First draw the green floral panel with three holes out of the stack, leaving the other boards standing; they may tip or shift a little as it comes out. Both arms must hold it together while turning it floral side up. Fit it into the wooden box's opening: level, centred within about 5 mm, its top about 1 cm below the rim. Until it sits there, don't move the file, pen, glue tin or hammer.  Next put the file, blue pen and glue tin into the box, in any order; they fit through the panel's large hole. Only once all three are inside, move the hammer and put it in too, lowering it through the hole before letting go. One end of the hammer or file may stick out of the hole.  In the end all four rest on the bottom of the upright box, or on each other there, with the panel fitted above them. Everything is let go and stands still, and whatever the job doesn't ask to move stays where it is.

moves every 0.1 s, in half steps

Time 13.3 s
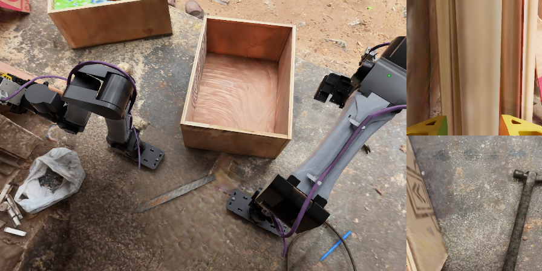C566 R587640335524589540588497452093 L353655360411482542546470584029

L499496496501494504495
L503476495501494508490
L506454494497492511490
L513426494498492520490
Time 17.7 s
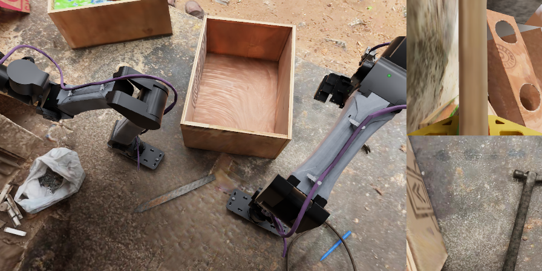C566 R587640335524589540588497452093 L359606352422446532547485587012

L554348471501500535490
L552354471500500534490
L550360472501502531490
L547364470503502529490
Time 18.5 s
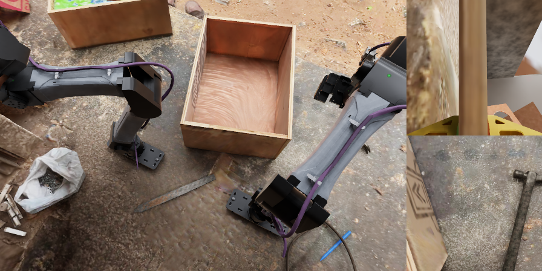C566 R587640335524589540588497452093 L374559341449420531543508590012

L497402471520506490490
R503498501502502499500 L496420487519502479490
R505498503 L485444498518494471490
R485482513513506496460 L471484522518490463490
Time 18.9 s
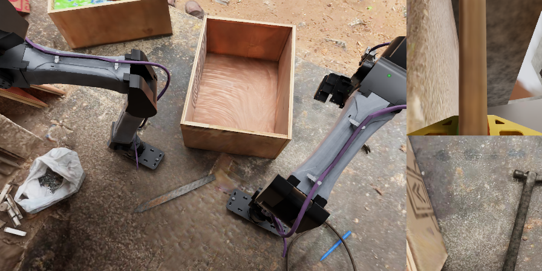C566 R587640335524588540588498452084 L390537344466412532544515588012

R465466523526508490460 L460514540518488457490
R432438532541508485477 L469546549518494457490
R412410532552508479500 L484564555513500460490
R405390530558508478500 L504600558509514463490
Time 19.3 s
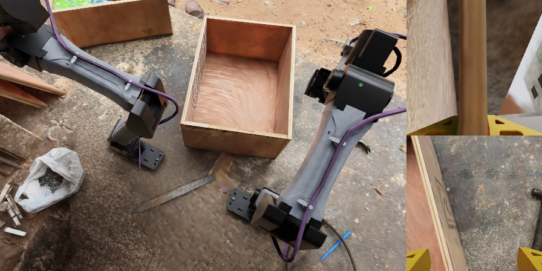C566 R573632340527579555590500456051 L403535353471409529554509584012

R410388528559508479500 L513628569504526465490
R420394527554508485500 L513644580498536467490
R429394527553510488500 L514642590490542469490
R430384524553512488500 L516636591485544471490
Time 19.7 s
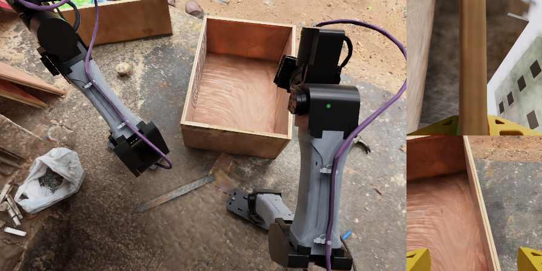C566 R553620345526563573594501465051 L417550361477407530575503566012

R429368522558512490500 L528632594481546474490
R427360521560512491500 L539628590478548478490
R424364526559512494500 L550626591475550481490
R412372528556510497500 L558626591471548482490
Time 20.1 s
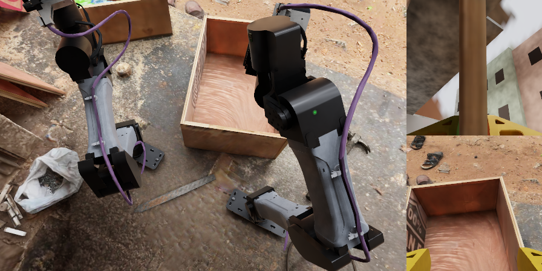C566 R533603349521542588597504475051 L428565367483408536592498538012

R406372528554508500500 L569626592466550486490
R400380527552510500500 L579632592461548489490
R394380523551510503500 L590636593456548495490
R390394522547512502500 L607646592449546499490
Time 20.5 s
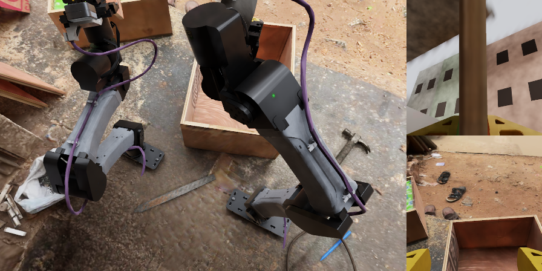C566 R510589354516522596598506482051 L442578373490411544599493507012

R385404522544512501500 L621652590443546505490
R385428522537516499500 L633660582438540515490
R386442519533516498500 L641664575436536524490
R395460519527518498500 L632652561443528533490
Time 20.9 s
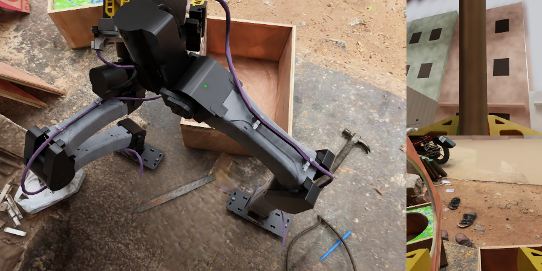C566 R486583358516505598599504483051 L459595377503420561598490482012

R402472516522518497500 L625638551451524537490
R406492521517518495500 L590606541463514535490
R408506527513516494500 L563580533474508529490
R442506543509512495500 L543560524481504527490
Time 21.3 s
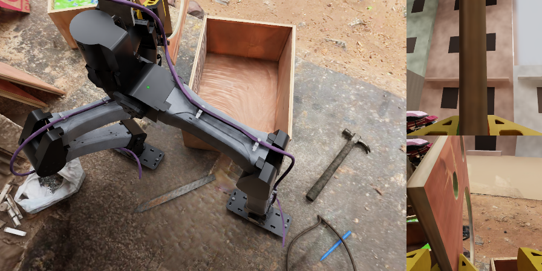C566 R468587364521497598598498479051 L468603381512429569597493477012

R476500558506510498500 L541558523483504526490
R506486540505508503500 L543556522485506526490
R518476524504506505500 L545556522485508526490
R509480508 L542552520484508524490
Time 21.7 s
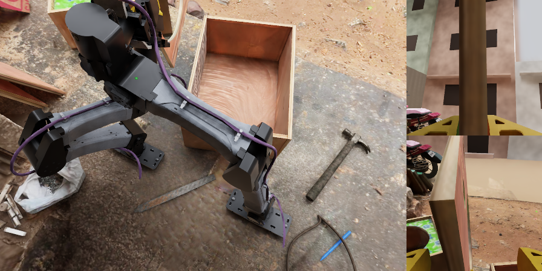C566 R467587369526496597597499474051 L468606382513431571597495478012

R499488504 L539540517488508521490
R493500504 L533528513491508518490
R491504505 L526518509493506513490
R491504505 L516512505494504508490
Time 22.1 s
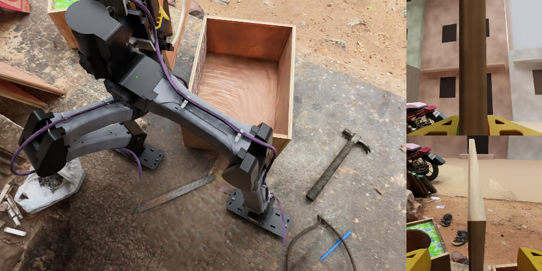C566 R467586369526496596597500474051 L472610383520435573597502476012

R493502504 L508506504
R497502503
L496498499
L495494497
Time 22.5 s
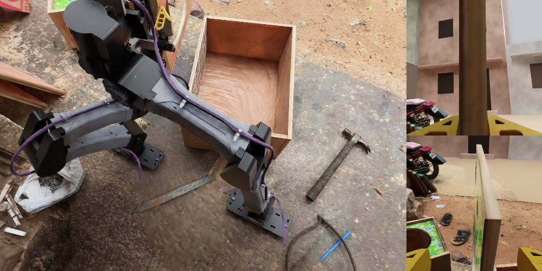C566 R466586370525496597597499475051 L473611384522437574597504475012

L495494497
L495494497
L493494498
L493494498
L493496498
L493496498
L493494498
L493496498
L493496498
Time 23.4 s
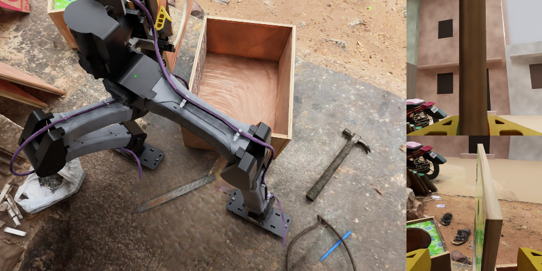C566 R466586370525496597597498475051 L473611384522437574597503475012

L494496500
L496496499
hold
hold
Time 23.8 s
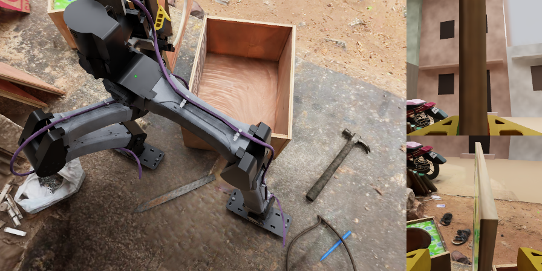C566 R466586370525496597597498475051 L473611383521436574597502475012

hold
hold
R507510508494498502500
R512520519489494504500
R520512536491494505500
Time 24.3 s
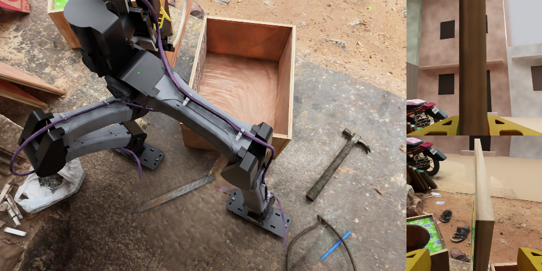C566 R468586371524498597597498476051 L473611383521436574597502475012

R518508551494494506500
R512510559495498506500
R505512563497500503500
R496516541
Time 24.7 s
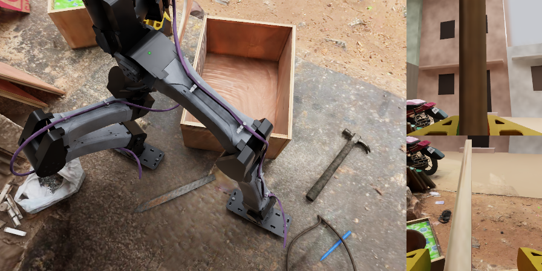C566 R473585380526500597597500474051 L473611383521436574597502475012

R492514521
R489508504499496503460
R490504501501498504460
R491502499502498506469
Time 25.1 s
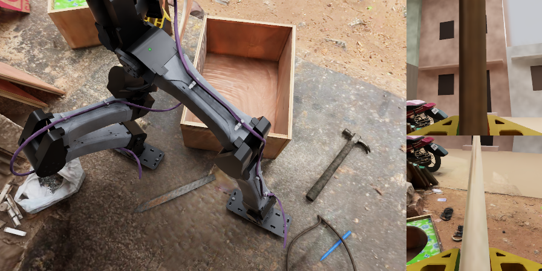C566 R472587382523501597597499477013 L473611383521436574597503475012

R497502499502502506487
R497502499501502502488
R500502500500504500489
R500502500500504500489
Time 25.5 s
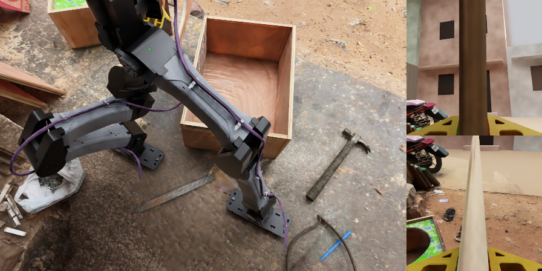C566 R472587382523501597597501477012 L473611383521436574597503475012

hold
hold
hold
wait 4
R525504488504502518490 L521506493502500520490
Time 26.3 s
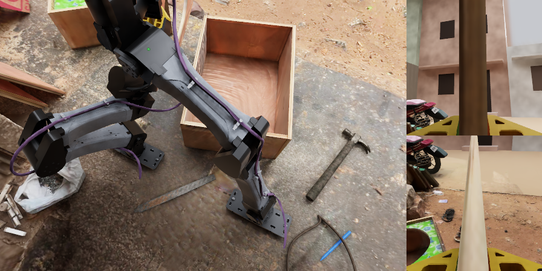C566 R472587382524501597597502476012 L473611383521436574597502475012

R548506479507504536490 L540514487502500539490
R569514466507504548490 L552520477504500551490
R577520459506502553490 L557524474504500558490
R579528458507502555490 L557530474504498560490
